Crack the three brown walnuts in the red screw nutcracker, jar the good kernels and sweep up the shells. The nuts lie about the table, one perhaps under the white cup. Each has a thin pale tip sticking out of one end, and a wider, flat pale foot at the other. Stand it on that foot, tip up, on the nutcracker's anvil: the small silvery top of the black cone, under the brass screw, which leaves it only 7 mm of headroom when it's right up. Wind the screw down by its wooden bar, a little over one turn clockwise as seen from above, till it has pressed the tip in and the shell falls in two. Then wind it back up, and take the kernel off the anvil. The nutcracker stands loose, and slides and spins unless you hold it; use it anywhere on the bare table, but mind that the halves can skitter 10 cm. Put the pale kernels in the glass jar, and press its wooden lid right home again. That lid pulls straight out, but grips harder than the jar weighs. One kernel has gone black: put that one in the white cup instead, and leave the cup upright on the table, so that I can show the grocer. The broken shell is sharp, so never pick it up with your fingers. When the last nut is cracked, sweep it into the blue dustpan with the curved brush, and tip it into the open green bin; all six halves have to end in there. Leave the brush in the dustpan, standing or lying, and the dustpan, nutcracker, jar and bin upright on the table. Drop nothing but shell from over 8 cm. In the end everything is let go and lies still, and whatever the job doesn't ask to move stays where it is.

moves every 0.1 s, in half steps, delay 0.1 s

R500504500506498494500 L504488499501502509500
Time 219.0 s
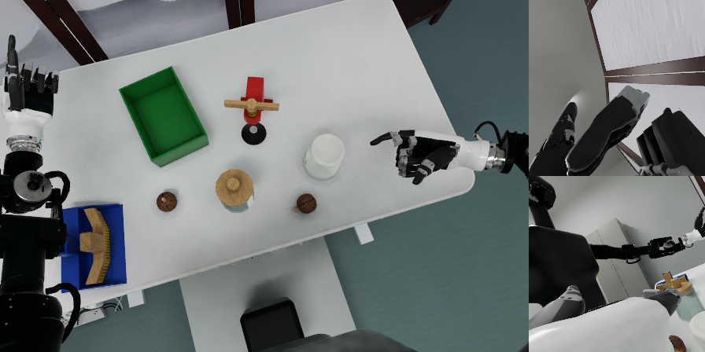C575 R553650301415468457447544572095e615608251 L388630349503420560452551571097e412628236

R502508501511494487500 L511478497501504517500
R506514502523490476500 L518452496503510535500
R507520504533488465500 L524438491505514548500
R513516511538486462500 L523426487507514555500
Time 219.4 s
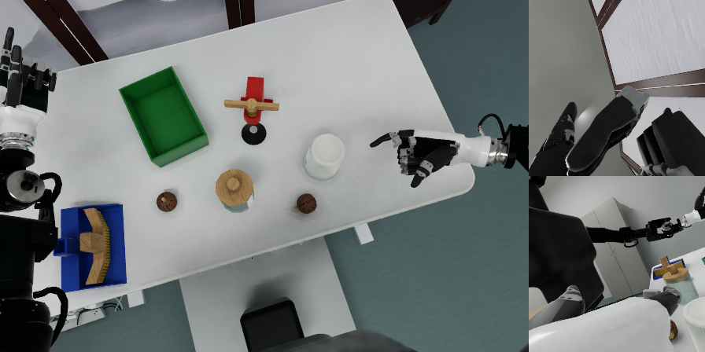C575 R553654301415486450449543574095e615607251 L392625349521422558447541574097e408626234

R522514516541484461500e507476492 L528428486506514557500
R525508525542486462500e508476490 L525442481504514558500
R530512525541488461500 L527450475504514558500
R533502532544488462500 L517474463504514558500
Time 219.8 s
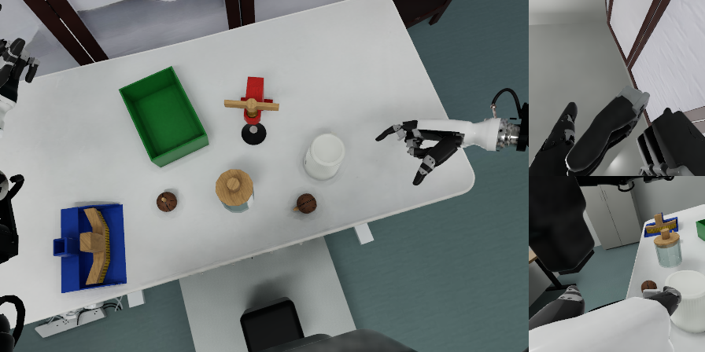C575 R558658305424532443452533581095e617600249 L401613345563441551445512582097e399617230

R536492537546486465500 L507492454502514558500
R529490539542490470500 L489526439499512559500
R520490542539494477500 L476548427499512559500
R479514531521508505500 L462568418495510558500
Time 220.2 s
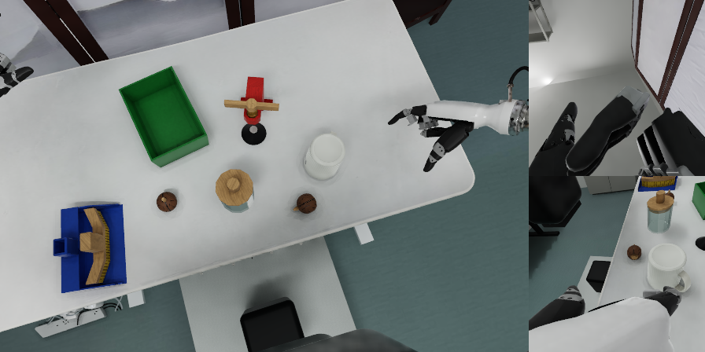C575 R564657312438561451452520585095e618597248 L402616335585469543452491588097e393611223

R440536522504520531500 L459572415494510557500
R421564509494524544500 L461566415492512556500
R411570508492526550500 L465560416492512556500
R418566504489524545500 L498550432492510548494
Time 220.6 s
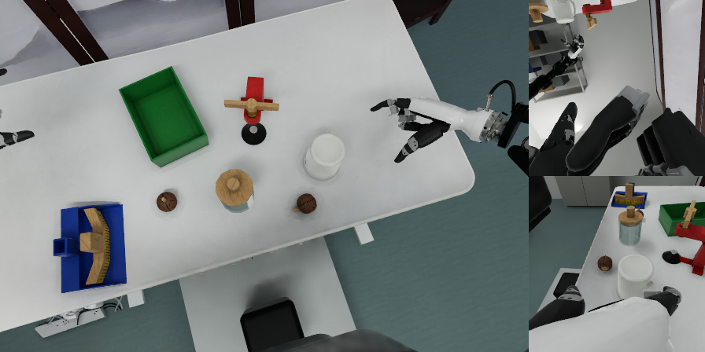C575 R550664319416544468465503594095e616607249 L395633315593515533470478593097e386605211

R425556502490520541500 L529546444490510541494
R447538501495512528500e475578494 L575544460489512532490
R465526497496508518500e480556489 L602538473491512527493
R485518495495504509500 L621538477490514522490
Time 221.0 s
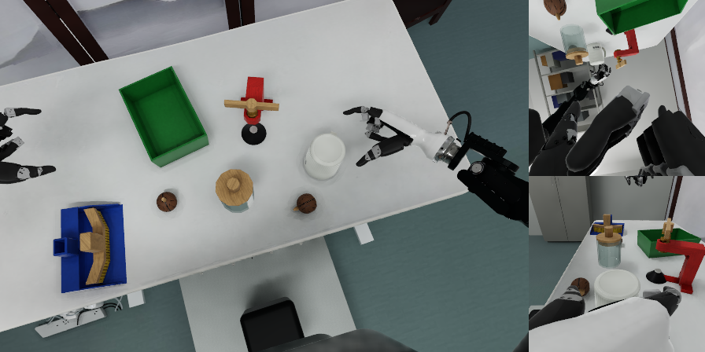C575 R540671320406525475474500597095e612620249 L405642307588539526482478596087e383600203

R495510496 L625538481489514521493
L628538482489514521490
L632536483491514520493e508514534
L632538483491514520490e514518547
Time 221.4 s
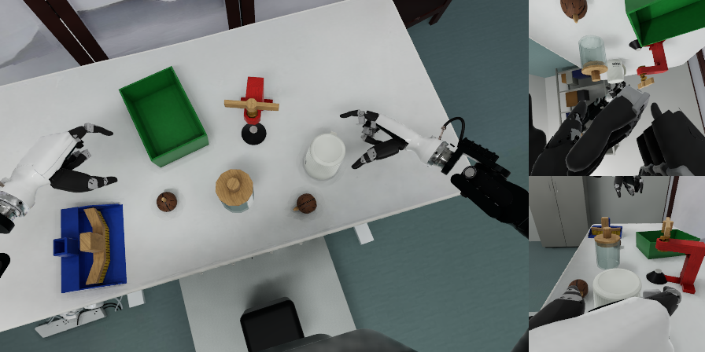C575 R539673320406522476476501597095e611623248 L430651304582555515493485599073e384599206

L633544479487514521492
Re499512491 L635540480489516521490
Re499512489 L637536483491516520493
R500508494 L624534483490514518492
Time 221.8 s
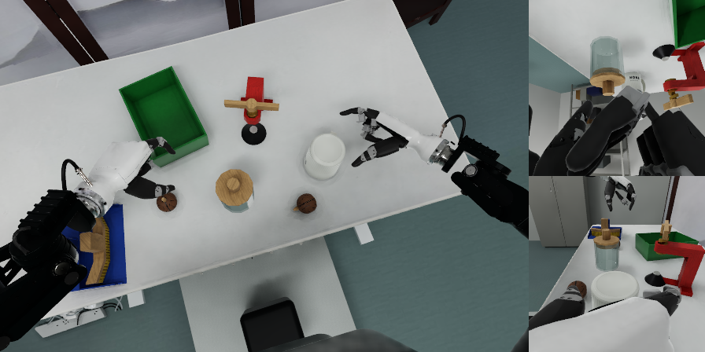C575 R539672320405522476475500597095e611624248 L455660300572569503502493600058e389602218

L613530485490514516494
R501496503 L580520489494512511500
R501496503 L551510492498508506500
L520504498e516484520
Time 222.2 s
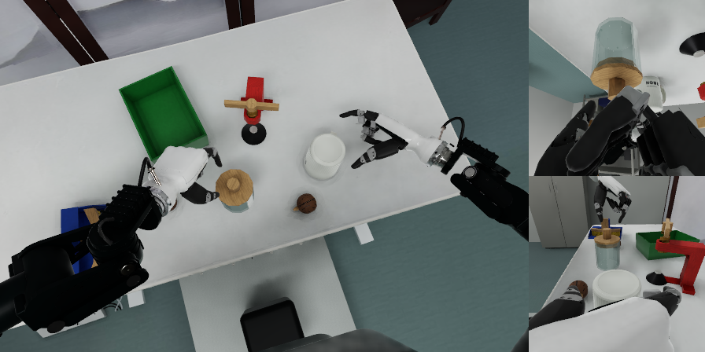C575 R539673320405522476476501597095e611624247 L473666297565576494510499599051e398604231

L508502501e509484511
L503494505
L501498503
hold
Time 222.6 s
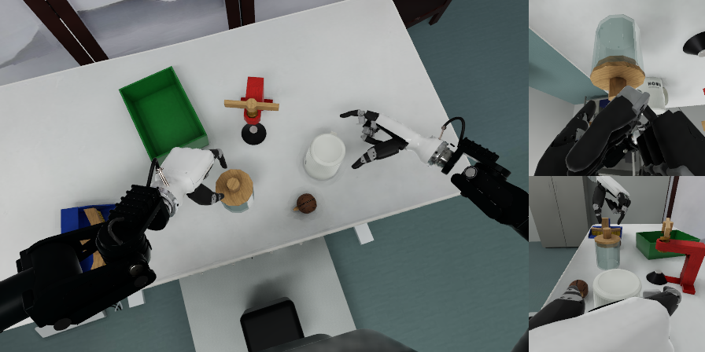C575 R539673320406522476476501597095e611625247 L475667297564576493511500599051e399603233

hold
R484518497
R471536492
R469538492
R474530496
R482520496
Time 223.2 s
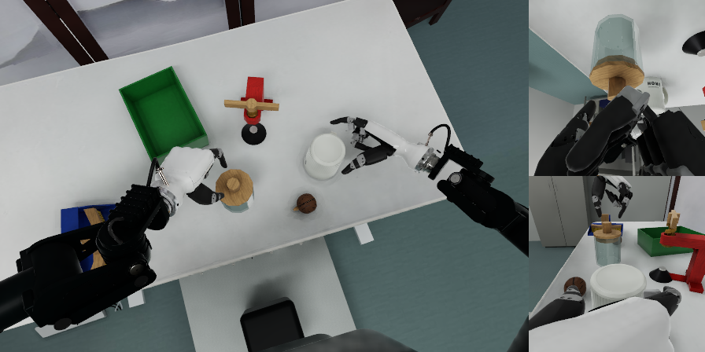C575 R534680318406522476475501597095e608629248 L475667297564576493511500599051e399603234

R488512498
R496506501500500500467
R499502502500500500467
R499500502501500498489
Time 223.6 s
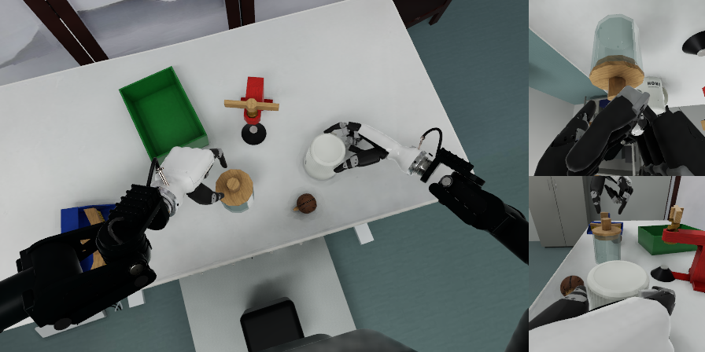C575 R532681318405522476475501597070e606631248 L475667297564576493511500599051e399603234

R500500500501500498495
R500500500500500500495e498506493
R502500501502500501495e498508493
R501504498500500500505
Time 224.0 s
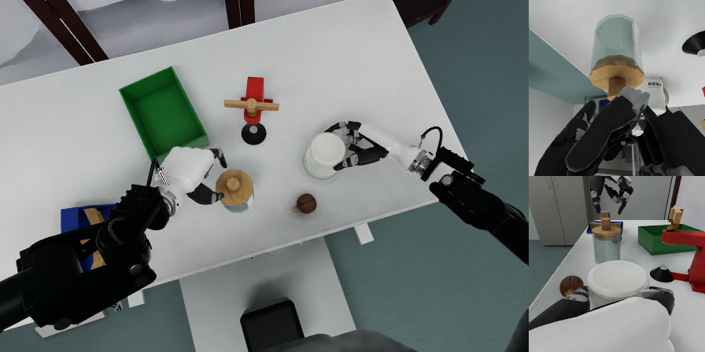C575 R532681318406522476475501597070e606631247 L475667297564576493511500599051e399603234

hold
hold
hold
R502476501
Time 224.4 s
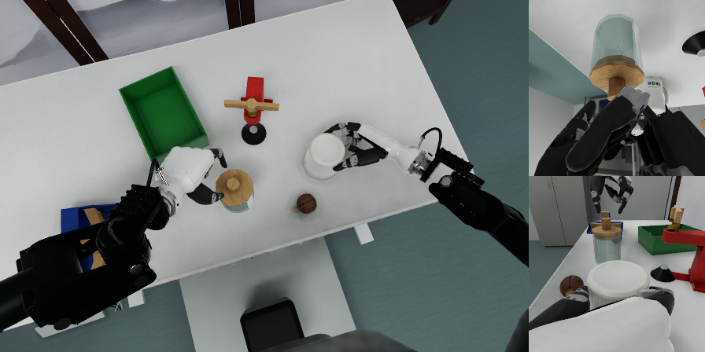C575 R532681318406523476475501597070e607630247 L475667297564576493511500599051e399603234

R500450500
R502436501
R503438499
R503424499
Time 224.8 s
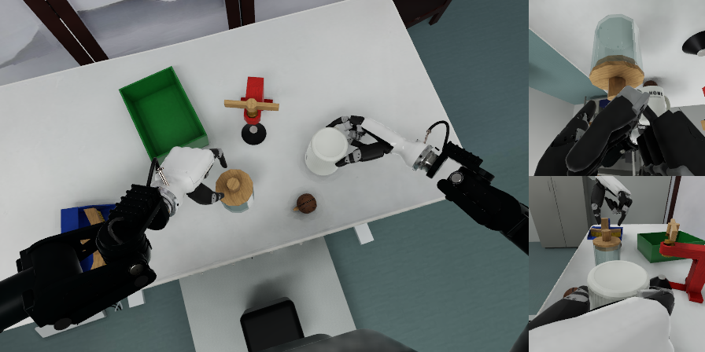C575 R532672318406522476475501597070e610626246 L475667297564576493511500599051e399603234

R503408499
R514420509499498485500
R525438519497496472500
R539456536499494458500
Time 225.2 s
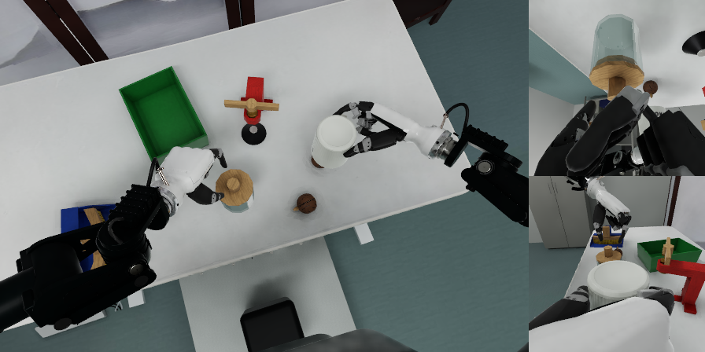C575 R534657319409531474475507597070e615614247 L475667297564576493511500599051e399603234

R546476545497492446500
R548482552498492444500
R543478554499492447500
R534484549497492446500
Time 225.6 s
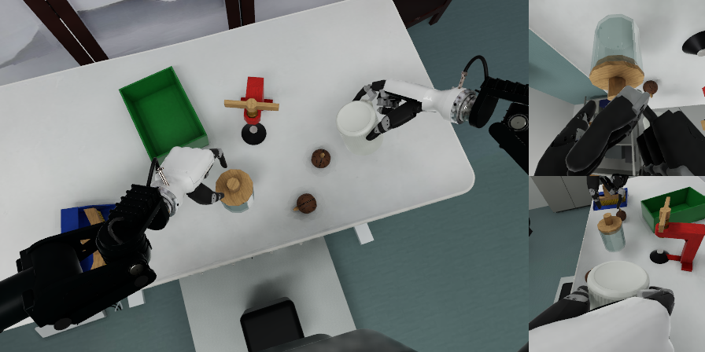C575 R546656327430564466476524594070e612606255 L475667297564576493511500599051e399603234

R525492544497490446500
R513506538496488448500
R504522533496490448500
R492540523496490450500e429484561
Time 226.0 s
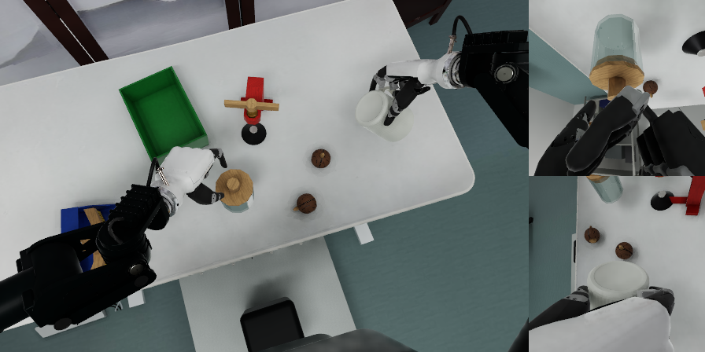C575 R553660333460583460483536592070e603604266 L475667297564576493511500599051e399603234

R489554515494488449500e421484558
R484558516496490448500
R476570509494490447500
R475578498493488453500
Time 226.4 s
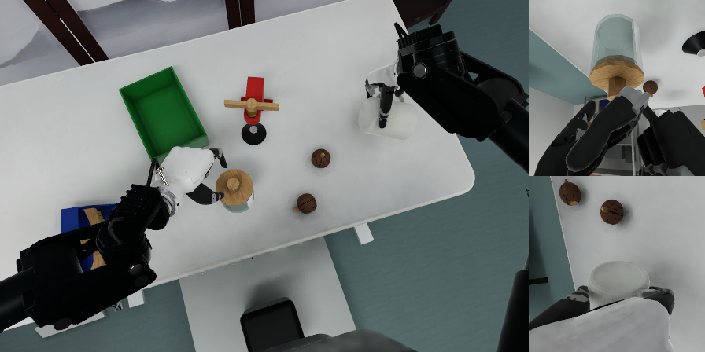C575 R555674336499589454495546589070e588604277 L475667297564576493511500599051e399603234

R473574497492490460500e391518529
R480556497494494479500e425504517
R474530508
R492514506502500501529
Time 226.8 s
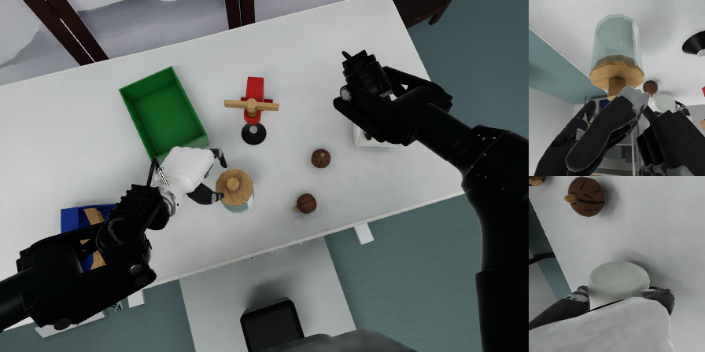C575 R552688336521585451502550587070e571608282 L475667297564576493511500599051e399603234

R496506499500500500529
R496502499500500500515
R496502499
R496502499
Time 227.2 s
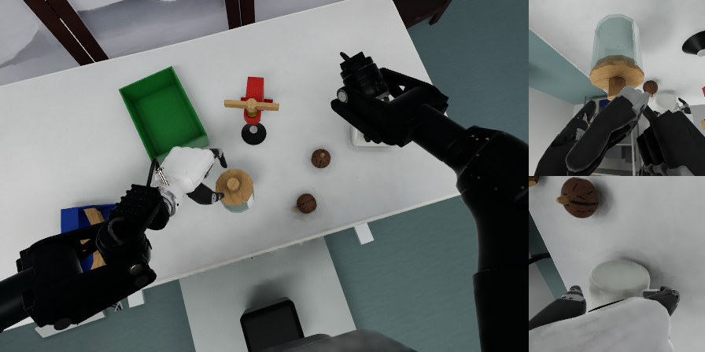C575 R552688336522585451503549587090e570608282 L475667297564576493511500599051e399603234

R496502499
hold
hold
hold
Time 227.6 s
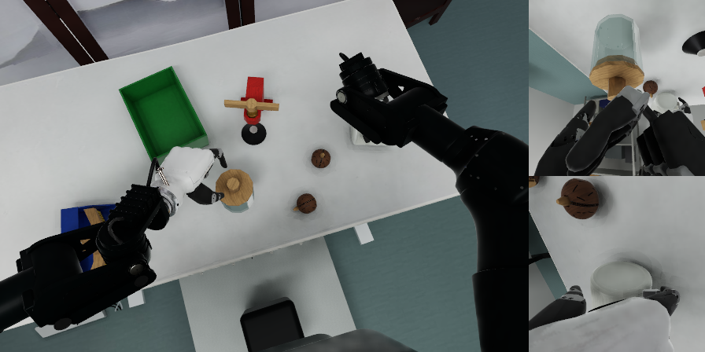C575 R552689336522585451502549587090e569608282 L475667297564576493511500599051e399603234

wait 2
R496482505
R495466509
R506444515504502508500
R520434517505506516500e545440498
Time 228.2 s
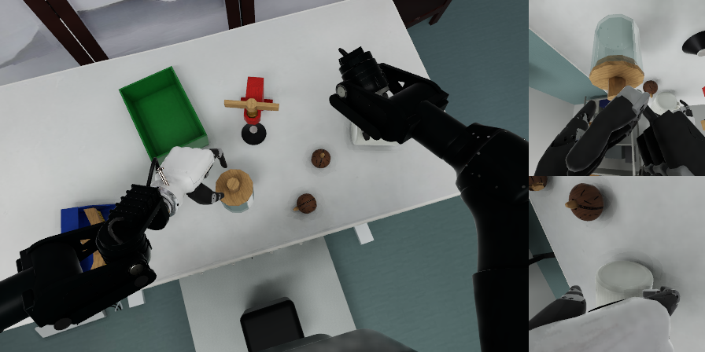C575 R550685336520585451502550587090e571606282 L475667297564576493511500599051e399603234

R549442517510514533500e590434482
R561446520516518547500
R566472510515522549500
R556498502513524549500
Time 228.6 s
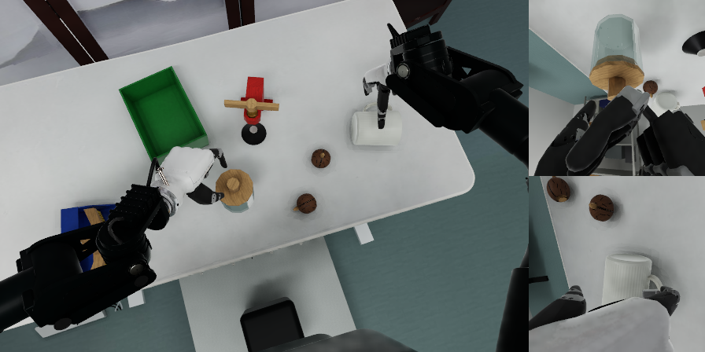C575 R556674339491590457496543590090e587597278 L475667297564576493511500599051e399603234

R544514496511522550500
R542520495511522550500
R540524494511522550500
R539524492509522549500
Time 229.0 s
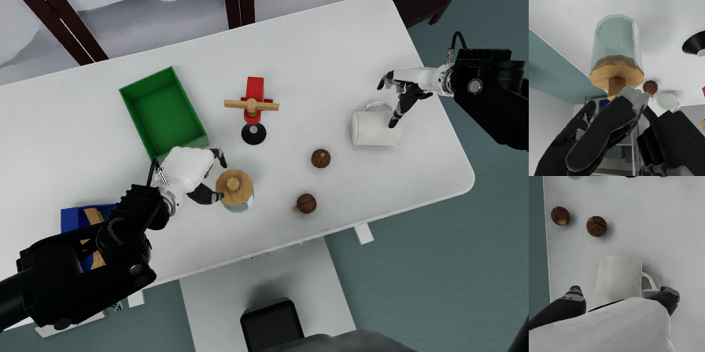C575 R562675340446579472494530595090e604600266 L475667297564576493511500599051e399603234

R540526492509522549500
R536528493509520549500
R532530492507518542500
R524530491507516536500
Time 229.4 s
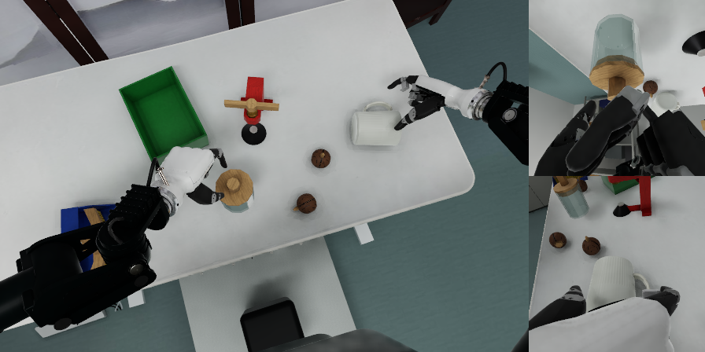C575 R567677341420558485498521598090e609605260 L475667297564576493511500599051e399603234

R513522492504510525500
R510518491500506513500
R503508497500502506500
R501506498
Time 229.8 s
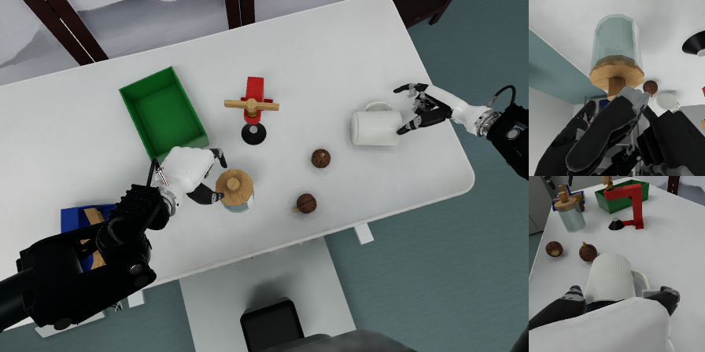C575 R570681340411545493501518598090e609612259 L475667297564576493511500599051e399603234

hold
hold
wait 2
R499500496505500497500
R500500494510500495500
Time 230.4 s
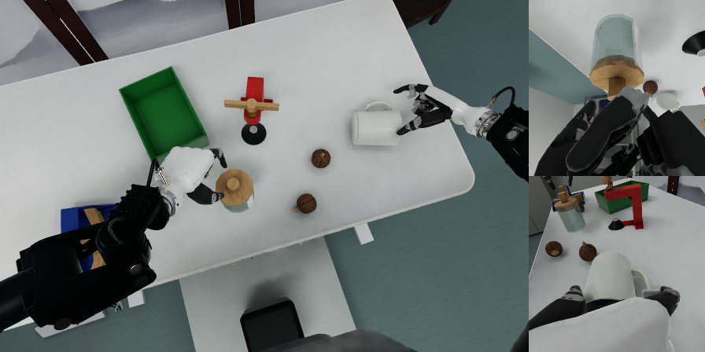C575 R570681340411545493501517599090e609612258 L475667297564576493511500599051e399603234

R501502485522500492500
R501502479532500487500
R499506470537500485500
R500504468541500484500
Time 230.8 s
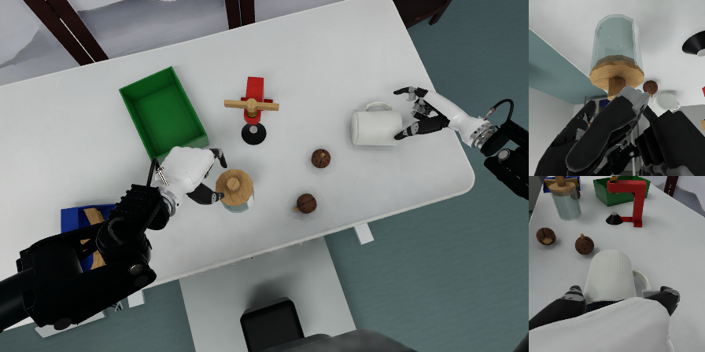C575 R569681337415553505502493600090e612612254 L475667297564576493511500599051e399603234

R491524478522500492500
R482542490
R477542499
R477538499e485540499
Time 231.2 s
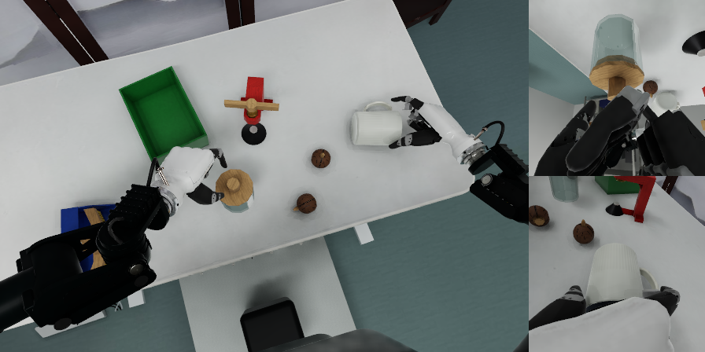C575 R567686335417555510501484599090e612615252 L475667297564576493511500599051e399603234

R485526501e489530494
R491522495
R497510497500500500469
R499508496498500499469
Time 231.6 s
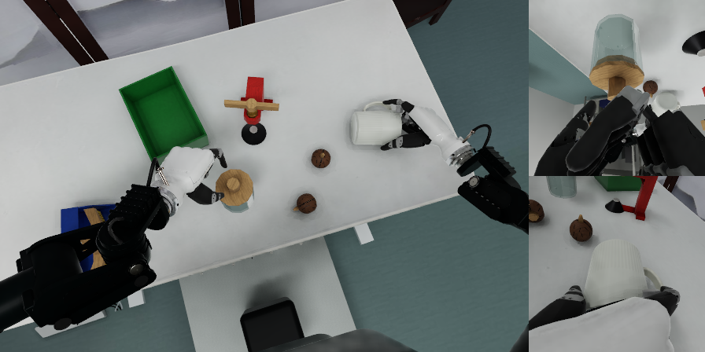C575 R564689335417554511501482598088e610620252 L475667297564576493511500599051e399603234

R499510496498500499477
R499510496496500499477
R500510494496500499477
R502510494
R502510494
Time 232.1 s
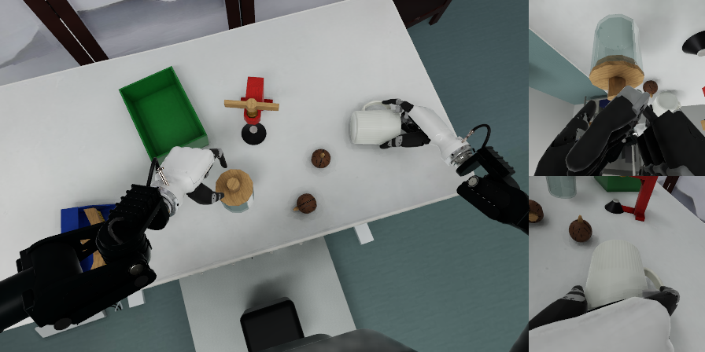C575 R564689335417554511501482598088e610620252 L475667297564576493511500599051e399603234

R502510494
R502510494
R500510494
R500510494
R502510494
R502510494
R500510494
R502510494
R502510494
R500510494
R500510494
R502484494499500497490
R501460496
R497454516505494479481
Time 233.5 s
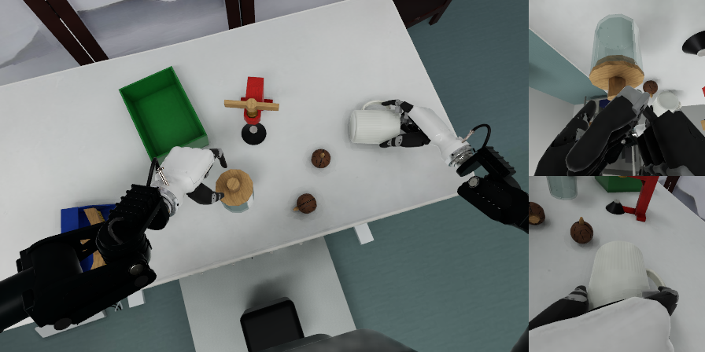C575 R564686334417555510501484599070e611617253 L475667297564576493511500599051e399603234

R492460535513488462495
R484454554519484456495
R480458561518484451495
R475460561519484449505
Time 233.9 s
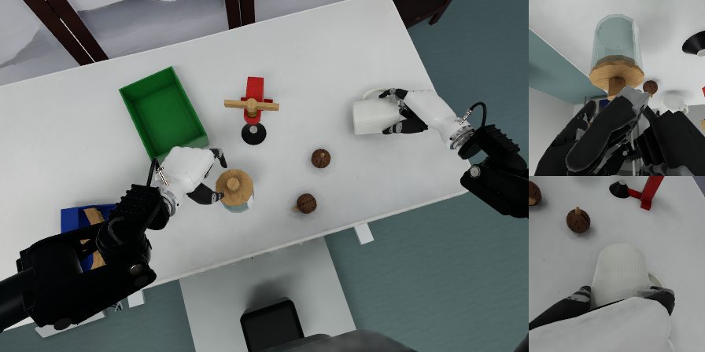C575 R563682340435576508487479597070e611610256 L475667297564576493511500599051e399603234

R473460563521482450500
R471468560521480450500
R471474562519482449500
R470482559519482449500
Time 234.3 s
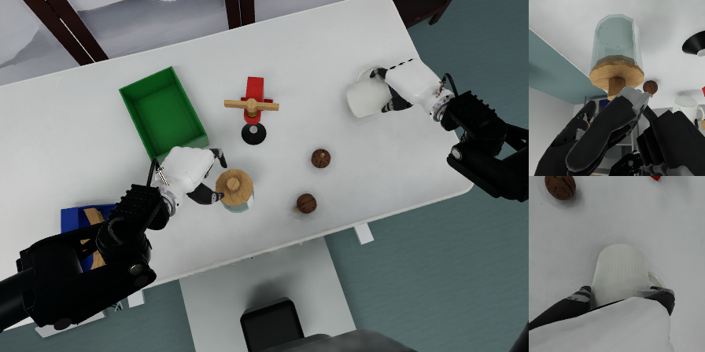C575 R559678351469594512465477591070e606606264 L475667297564576493511500599050e399603234

R466486558519482449500
R466494556519482449500
R466498558518480451500
R466504556517482451500
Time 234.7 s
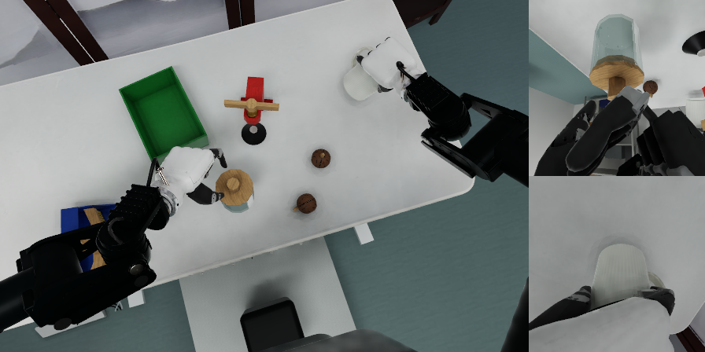C575 R556678363505597523445484582070e595606273 L475667297564576493511500599050e399603234

R464508556517482449500
R465510547515482456500
R468514540514486465500
R480522523509492480500
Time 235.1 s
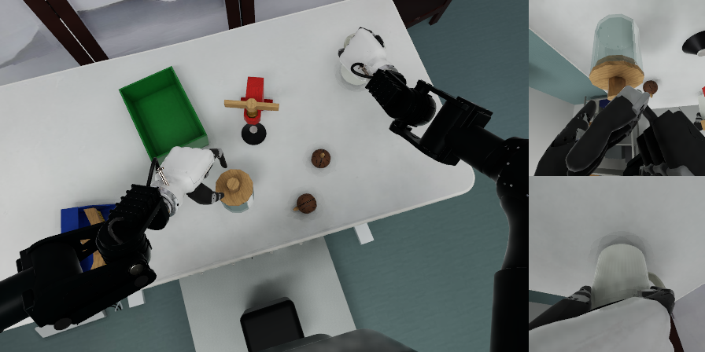C575 R552681373535587536432497574070e581609279 L475667297564576493511500599050e399603234

R485530508502496494500
R496522501499498497529
R498508499501500498529
R498502499500500500515
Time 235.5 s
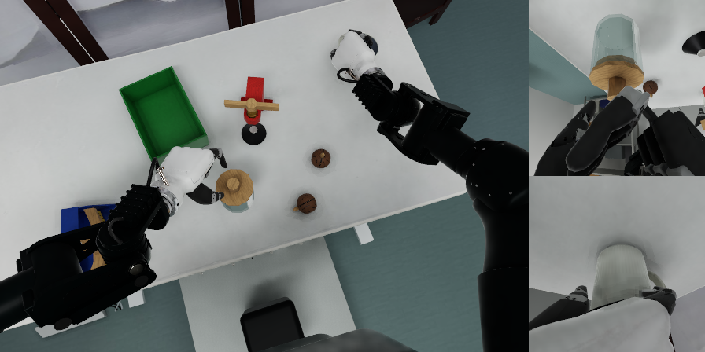C575 R550685375539583539431499572083e575613280 L475667297564576493511500599050e399603234

hold
hold
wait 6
R496484494
R491468490
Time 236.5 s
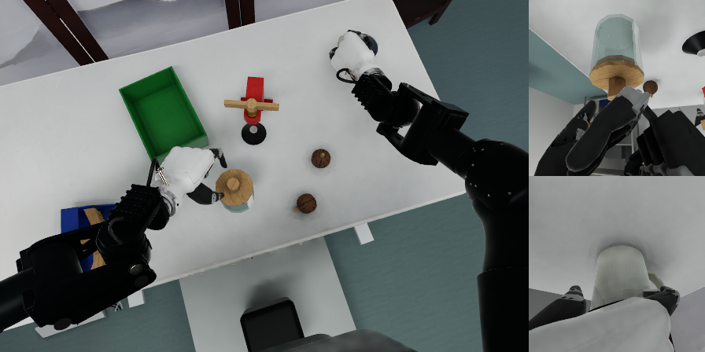C575 R549685374539584538430500572090e576611280 L475667297564576493511500599050e399603234

R489446490
R487436487
R472454465492504518500
R457480446482508534500
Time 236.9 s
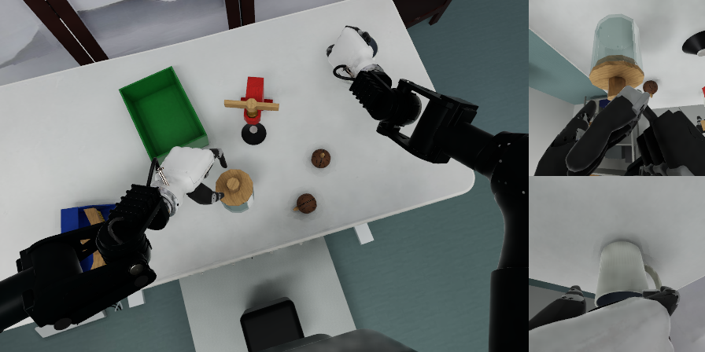C575 R544675369535587535431498573090e581605280 L475667297564576493511500599050e399603234

R453500432478510541500
R450510424474512546500
R453518421472512545500
R453516421472512545500
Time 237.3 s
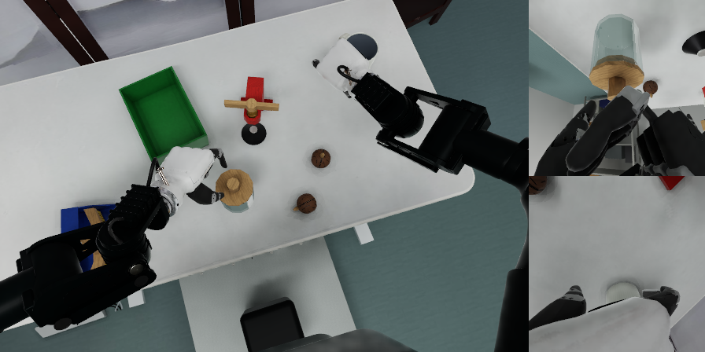C575 R533676356509598519438491578090e587604277 L475667297564576493511500599050e399603234

R451518420472512545500
R451520420472512545500
R451520420471512547500
R451520420471512547500
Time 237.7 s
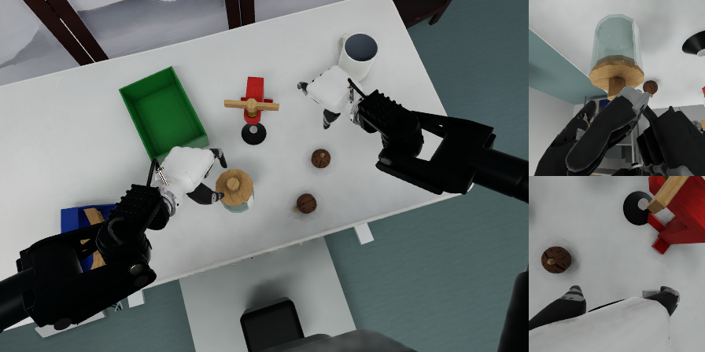C575 R521678340474597499449487585090e593608273 L475667297564576493511500599050e399603234

R450522418472512545500
R448524415471510547500
R446524415471510547500
R445526414470512547500
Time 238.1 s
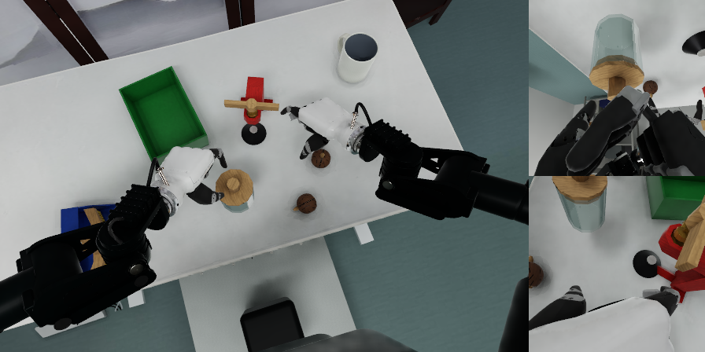C575 R508681322438577484463489592090e597618267 L475667297564576493511500599050e399603234

R441522413470510547500
R443524413471510547500
R450520424473510542500
R456520430475508536500
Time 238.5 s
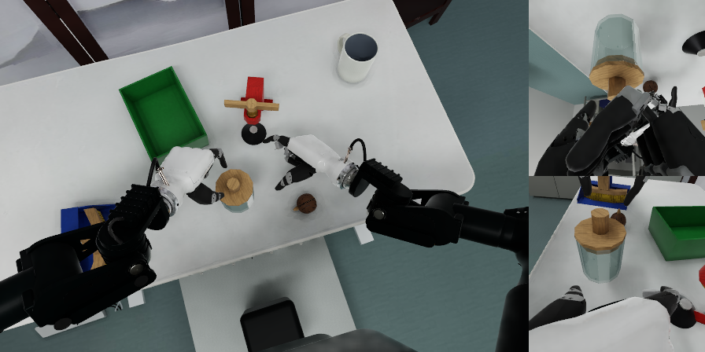C575 R498684308417551478472495596090e597627262 L475667297564576493511500599050e399603234

R470512456485506525500
R482512471489504513500
R491504489496502507500
R497502495e499510489
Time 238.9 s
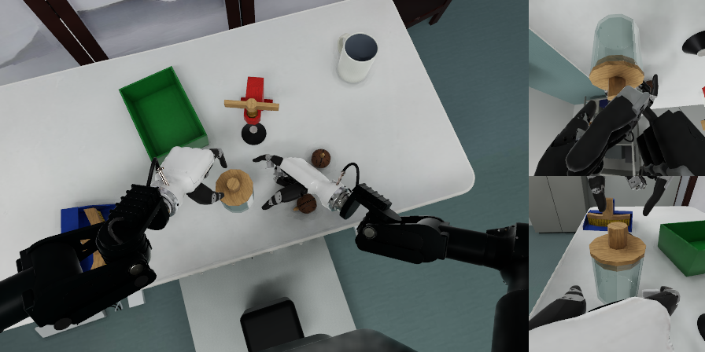C575 R492686300409534477475501597090e595635257 L475667297564576493511500599050e399603234

hold
R501504498
hold
hold
